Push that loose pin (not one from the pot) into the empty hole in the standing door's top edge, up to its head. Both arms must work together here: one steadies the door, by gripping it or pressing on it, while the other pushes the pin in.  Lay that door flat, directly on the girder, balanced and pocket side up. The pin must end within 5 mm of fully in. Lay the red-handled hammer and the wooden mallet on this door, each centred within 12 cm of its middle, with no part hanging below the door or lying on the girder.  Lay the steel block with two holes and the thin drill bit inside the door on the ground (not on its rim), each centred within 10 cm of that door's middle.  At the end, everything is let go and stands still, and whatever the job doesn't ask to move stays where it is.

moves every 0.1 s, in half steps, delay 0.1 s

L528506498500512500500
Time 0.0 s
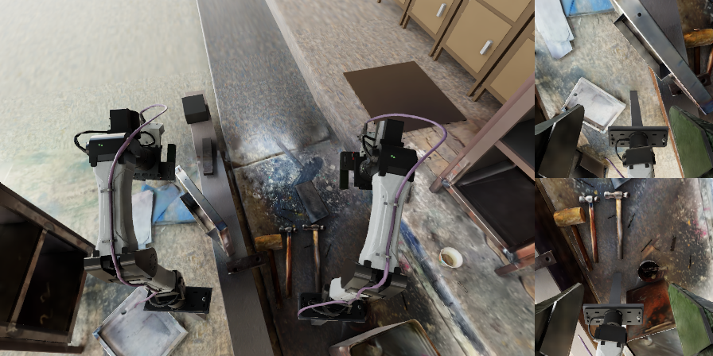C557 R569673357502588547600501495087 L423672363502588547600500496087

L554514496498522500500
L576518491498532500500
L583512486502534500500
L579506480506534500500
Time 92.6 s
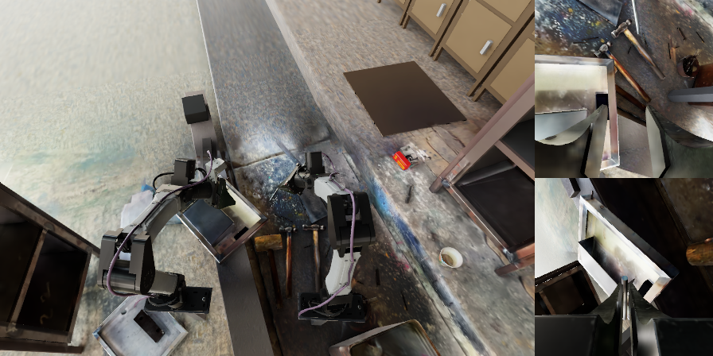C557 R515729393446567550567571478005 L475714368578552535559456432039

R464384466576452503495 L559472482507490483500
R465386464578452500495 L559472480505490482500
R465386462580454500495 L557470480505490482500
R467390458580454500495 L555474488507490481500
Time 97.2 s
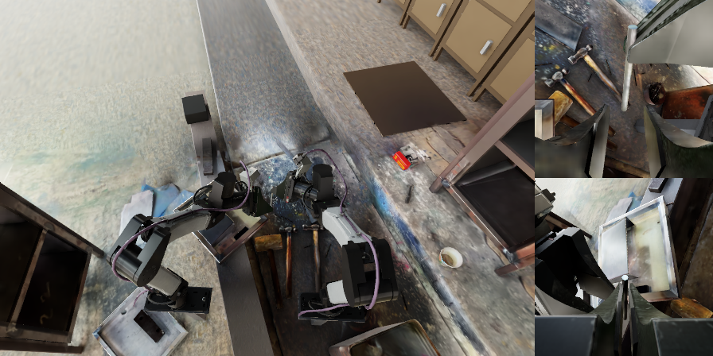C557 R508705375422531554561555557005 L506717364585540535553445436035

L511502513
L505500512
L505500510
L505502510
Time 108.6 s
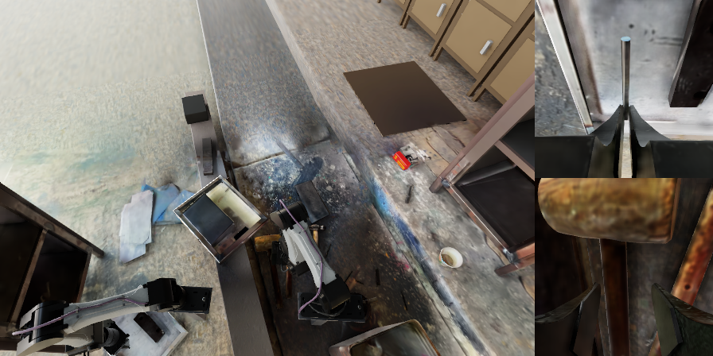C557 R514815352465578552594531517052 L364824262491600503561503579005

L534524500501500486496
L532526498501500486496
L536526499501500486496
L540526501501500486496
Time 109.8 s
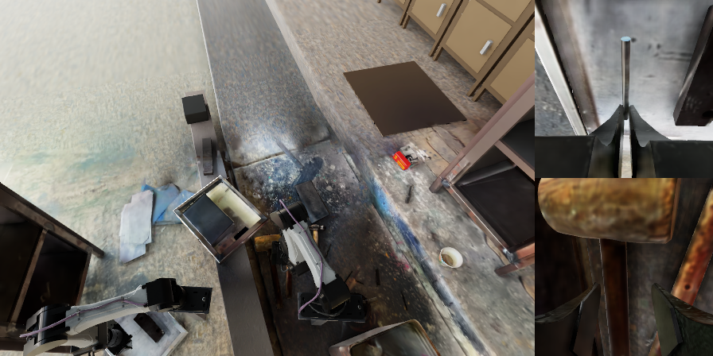C557 R514815352465578552594531517052 L364831262490599503561504579005

L542506505503500484496
L538504505503502486496
L528502506503502488496
L518500505501500492496
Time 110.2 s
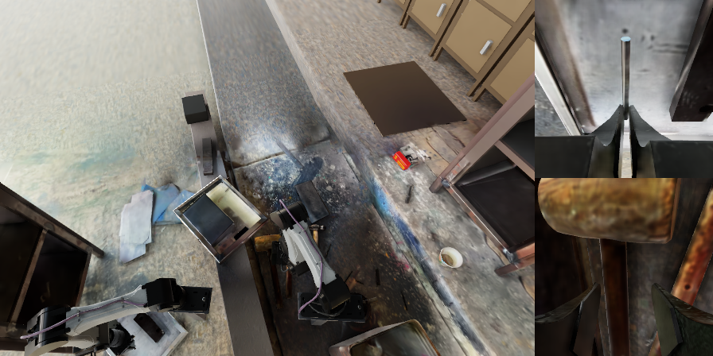C557 R514815352465578552594531517052 L367832262495600503561501579005

L510498503
L502500502
hold
hold
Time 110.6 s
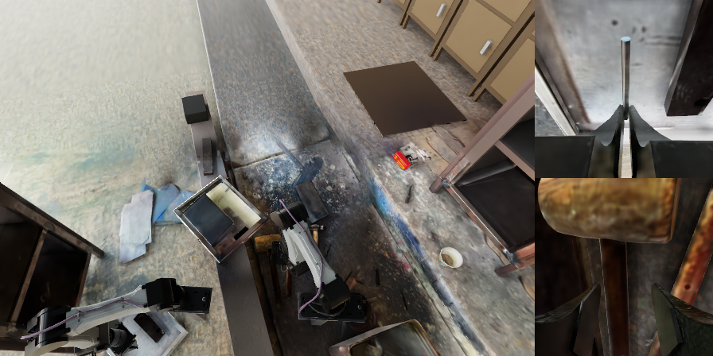C557 R514815352465578552594531517052 L369832262498600504561498579005

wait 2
R488508505
R477518510500498500500
R469526514498496500500
R471532514
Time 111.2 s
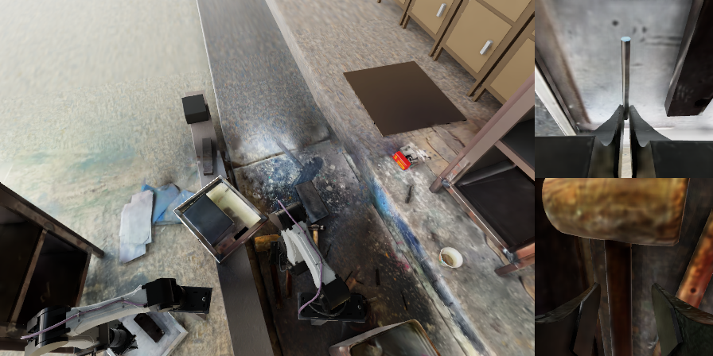C557 R510816354463577552593531520052 L369832262498600504561498579005

R486536505494500496500
R496538496492502497500
R502538494494502494500
R502536498494504496500
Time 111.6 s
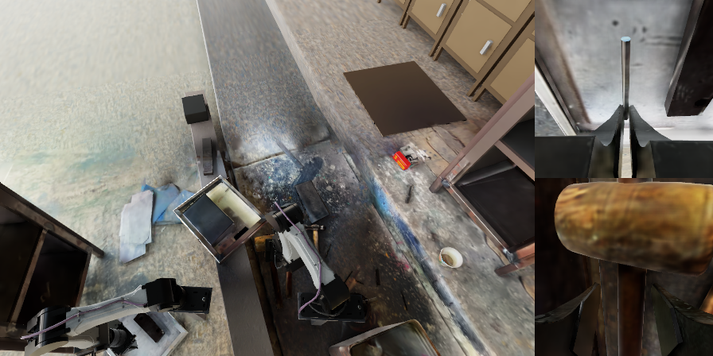C557 R507819356462577551592532521052 L369832262498600504561498579005

R500534500496504496500
R500532504496504496500
R504524500496504496500
R510520495496504496500
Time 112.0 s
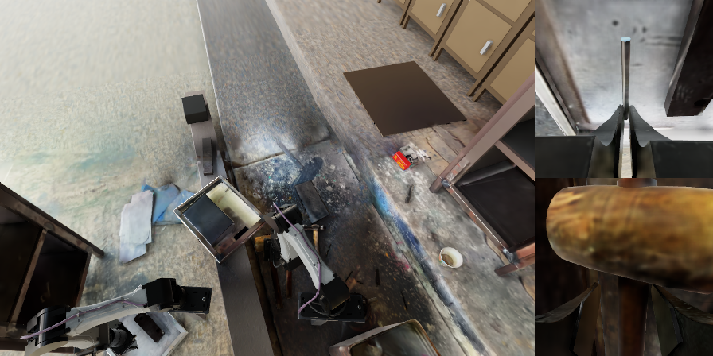C557 R505823358462577551592532521052 L369832262498600504561498579005

R511516491496504496500
R511514491
R512512493498504498460
R510512493498504498460
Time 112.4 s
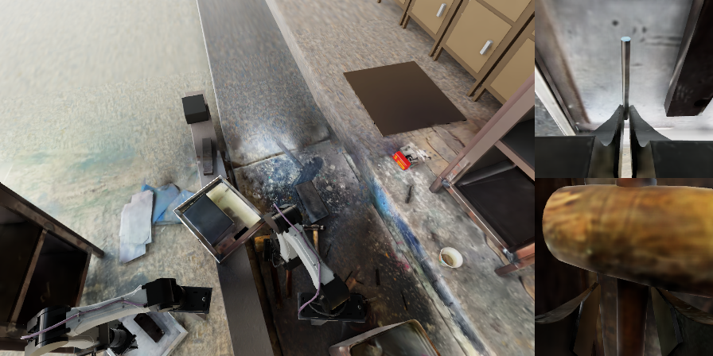C557 R505824358462578550593531521045 L369832262498600504561498579005

R510510495498504498462
R502506496498502500477
R502506496498502500477
R502506496498502500477
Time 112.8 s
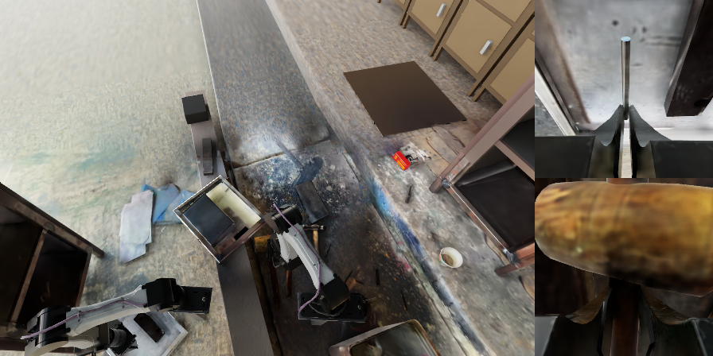C557 R506824357464578550593530520023 L369832262498600504561498579005

R503492490
R505478482
R504466478
R502452476
R497440484
R488428503509502507490
R482418523515502511490
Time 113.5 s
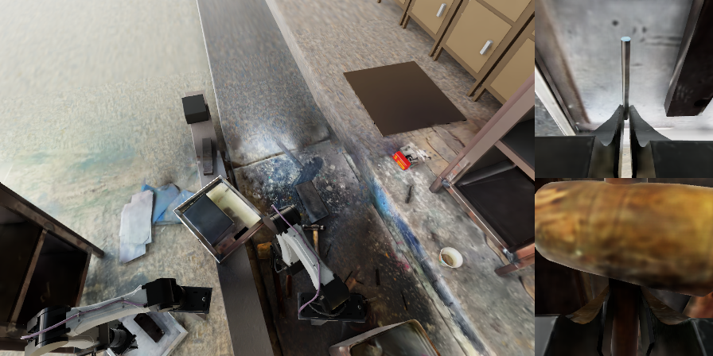C557 R511823347468584544595527518023 L369832262498600504561498579005

R480410535519502513490
R495408542521502515490
R509408545523502514490
R520410553523502516490
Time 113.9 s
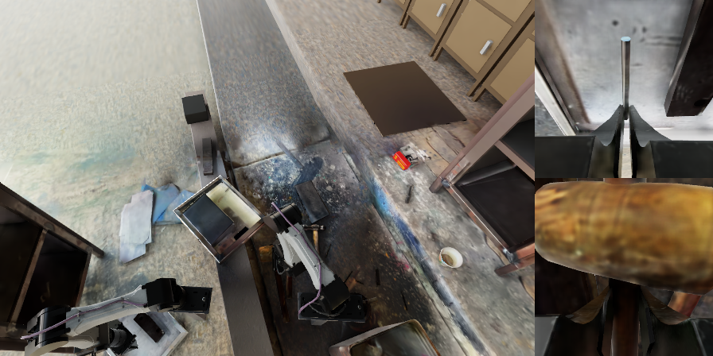C557 R514817342470586541595526517023 L369832262498600504561498579005

R520410561527500518490
R495420569529494520490
R473430570531490520490
R459440569531488520490
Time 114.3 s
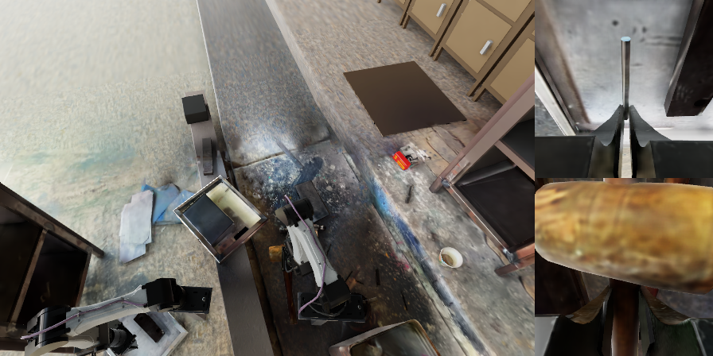C557 R523812341473587541596525511023 L369832262498600504561498579005

R456442563529490520490
R458444561529492518490
R460444561529494518490
R464448561527494516490
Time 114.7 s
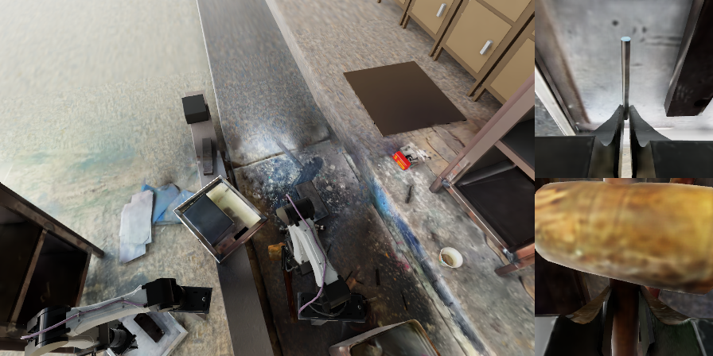C557 R522810343470585543595527514023 L369832262498600504561498579005

R469460550523496514490
R480474535517498509490
R489486519510500505490
R497494510
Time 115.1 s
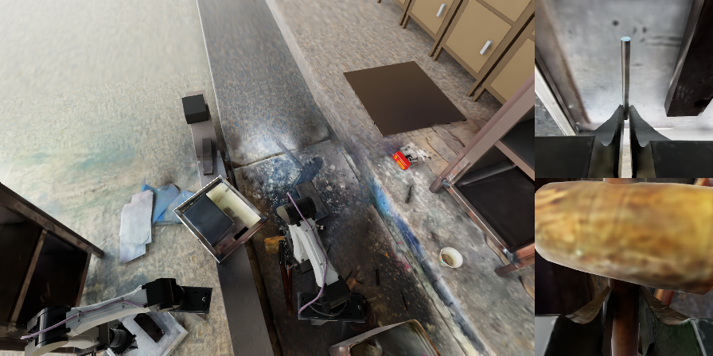C557 R518806349465580549594530518023 L369832262498600504561499579005

R498496506
R498498504
hold
hold
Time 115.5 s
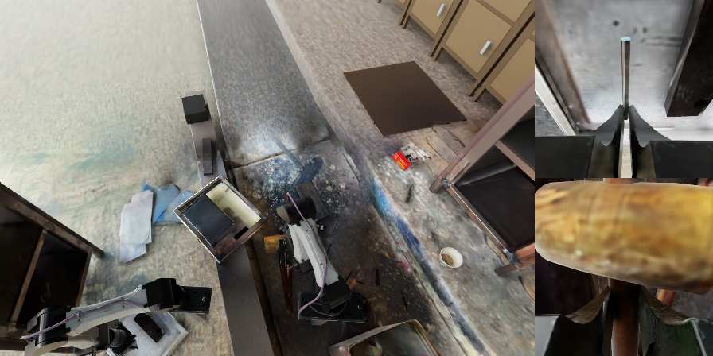C557 R518805350464578551593531519023 L369832262498600504561499579005

hold
hold
R517492515 L500512500
R534482528 L500526500
R547472539 L500538500
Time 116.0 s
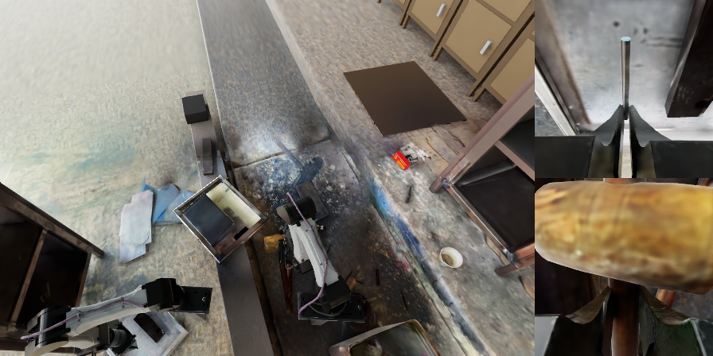C557 R518805351464578551593531519023 L369833262497600504561499579005

R555470544 L502540502
R553474534494494496490 L502538500
R552478522488490497490 L500536500
R545478515486488497490 L498524498
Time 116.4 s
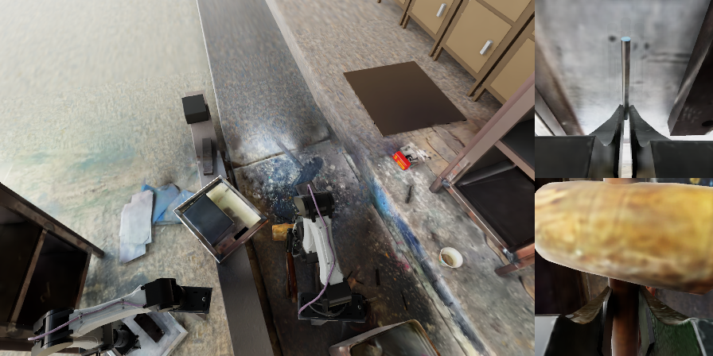C557 R527797361466575557594530516023 L369840262498600504561498579005

R541474511486488499490 L498512500
R529468512488486501490 L498504500500502502518
R521462513488486501490 L498502500500502502518
R513458509488486501490 L500502500500502502515
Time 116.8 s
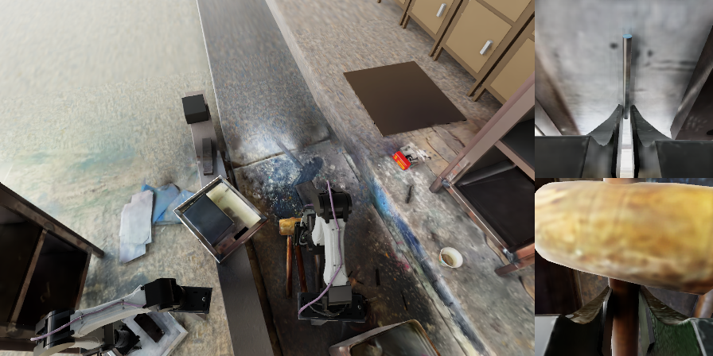C557 R535791365466576555594529517023 L368841262497600502561500579014

R508456505488488503490 L509504507
R504456500488488503490 L509478509
R502456498488490503490 L509452509
R498452496488490503490 L505428508
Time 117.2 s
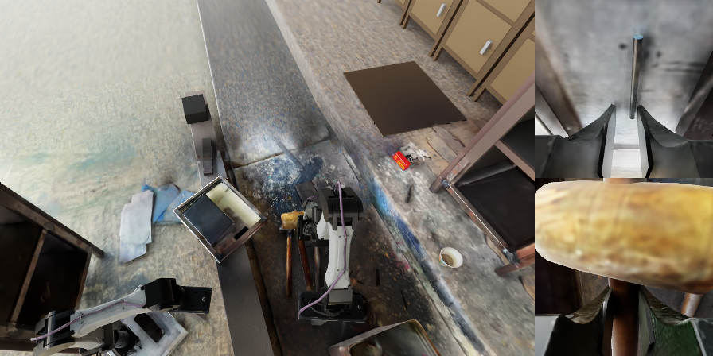C557 R537783369465576554594528520023 L369841261497600502561500579022

R496448496488490503490 L488408501
R494444496488490503490 L465398492502500506500
R494442496488490503490 L470398494
R494440498488490503490 L482402499
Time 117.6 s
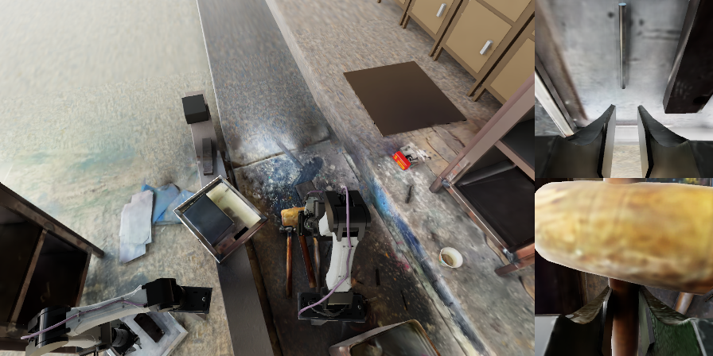C557 R537774369464577553593527523023 L369830261497600501561501579022

R494436500490490505490 L503406508506502498500
R494430500490490505490 L511408509506502496500
R492424501490490505490 L509408509506502496500
R482412503490488503490 L503406508506502498500
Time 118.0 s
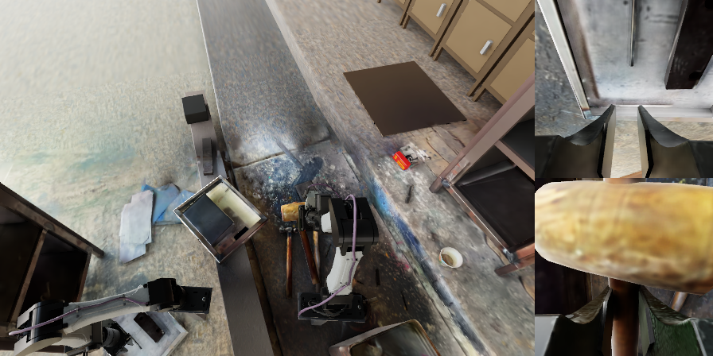C557 R537764370463577552593527526023 L368818261496600501561501579022

R474404504490486503490 L500406506
R450406502490482503490 L503406508506502498500
R426414497490478501490 L507406510506500496500
R407438491490476501490 L513408511506502496500
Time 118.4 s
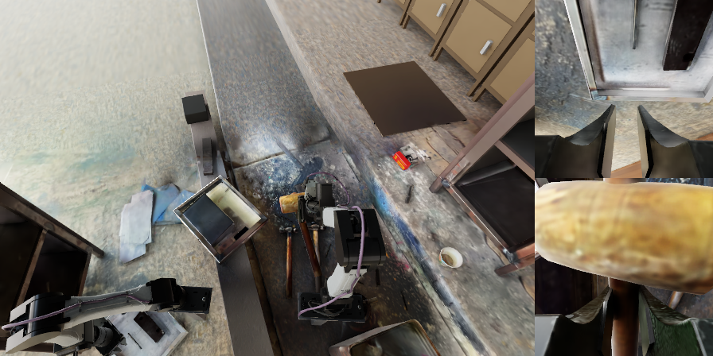C557 R534750373461576552591526531023 L367805261495600501561502579022

R407456487490480499490 L515408513506502494500
R443474490490490499490 L517432513508502493500
R446478498492494497490 L517456513508502493500
R438478508496496496490 L521476513508502493500
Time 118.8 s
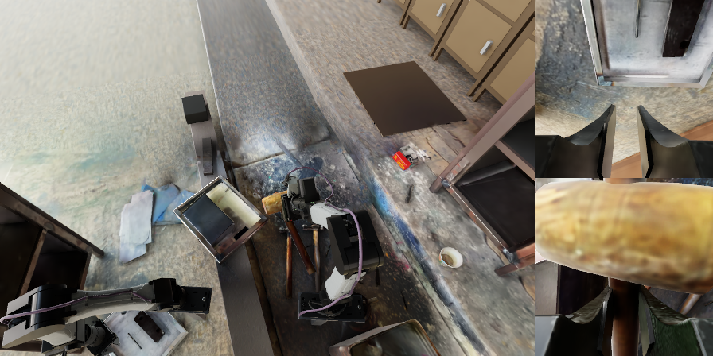C557 R519745371454577545586527543023 L366795260495600501561503579022

R447476516 L519482515506502494500
R431480515498494500490 L515482511506500496500
R429490513496494498490 L511482511506500498500
R441496514494498496490 L507484508
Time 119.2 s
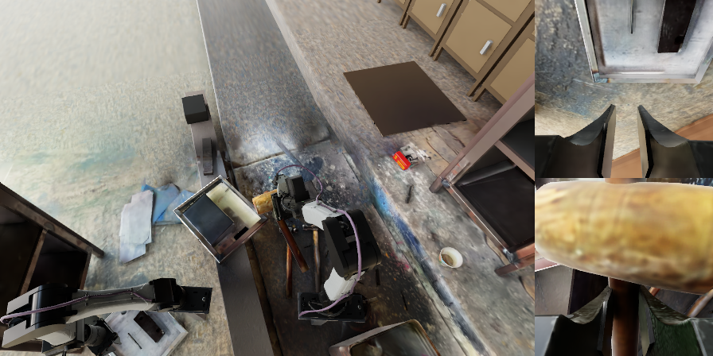C557 R510743371452576544584525548023 L368794261497600502561500579022

R429496513494494496490 L500488506
R425496513496494496490 L498494504
R431496515496496494490 L502500504
R423496513496494494490
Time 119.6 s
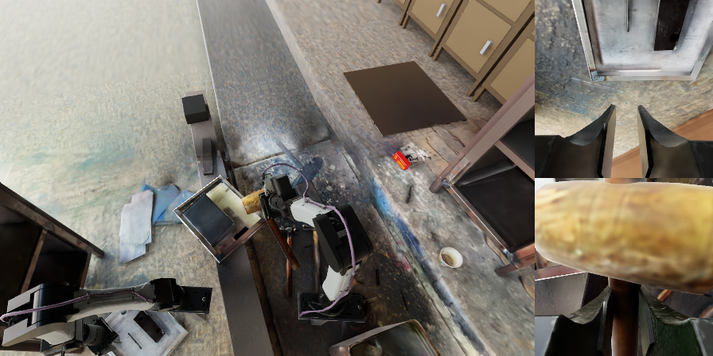C557 R499742371450576541581524554023 L368792262498600503561499579022

R421496514496494494490
R431498515496496494490
R427496511498496494490 L496500496
R424498509497494492490 L498500498
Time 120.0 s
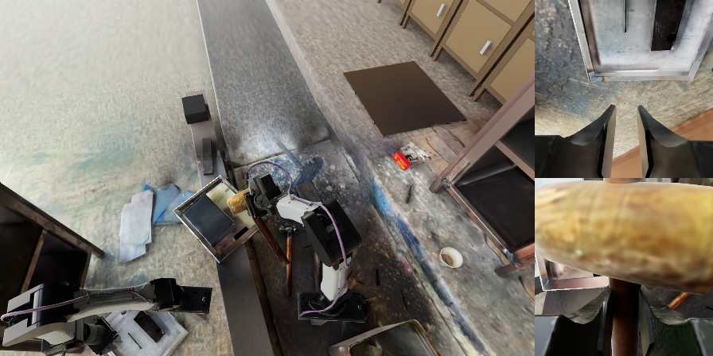C557 R486742371448576538577523559023 L369792262498600504561498579022

R443500512495498492490 L496500496
R439500510496496494490 L496500498
R437500510495496492490 L496500498
R427500513497494492490 L498500498
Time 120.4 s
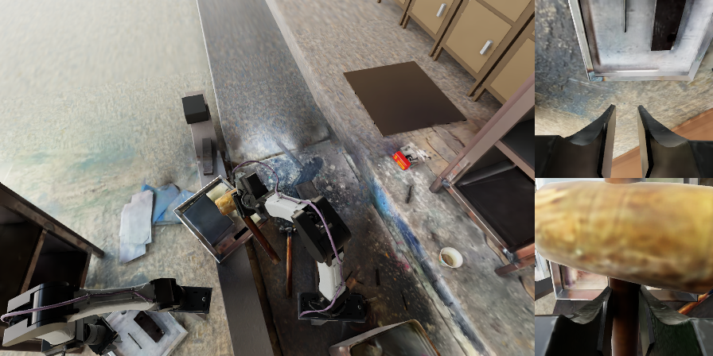C557 R476741372446576536574522564023 L369792262498600504561498579022

R416498508497492492490 L496500498
R422498505498492494490
R428498507497494492490
R434502509497496492490
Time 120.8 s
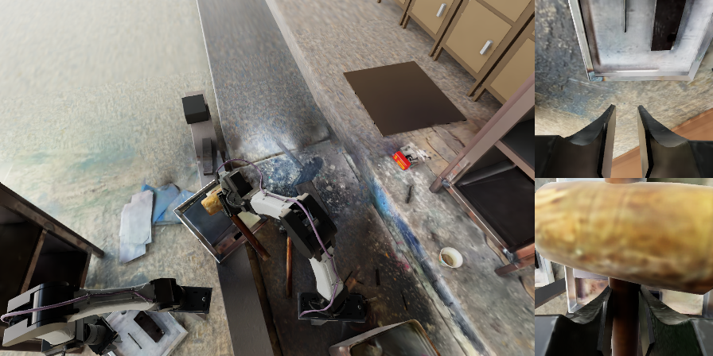C557 R463741372444576533569521569023 L369792262498600504561498579022

R436502509497496490490
R440506508497496490490
R440506508497496492490
R444512508497496492490
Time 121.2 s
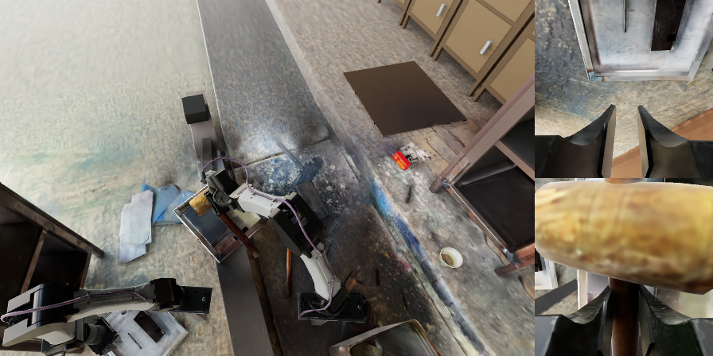C557 R452740373443576531566520573023 L369792262498600504561498579022

R446516508499496490490
R451526512499498490490
R457530513499500492490
R467532512499500492490
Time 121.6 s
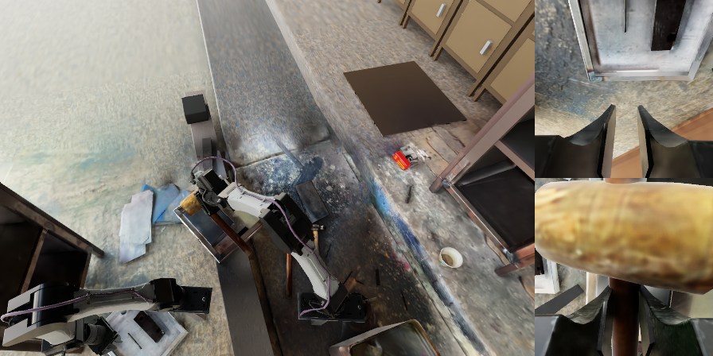C557 R443743373442576529563519575023 L369792262498600504561498579022

R477530514497502492490
R481524513498502494490
R483516515500504494490
R483514513500504496490
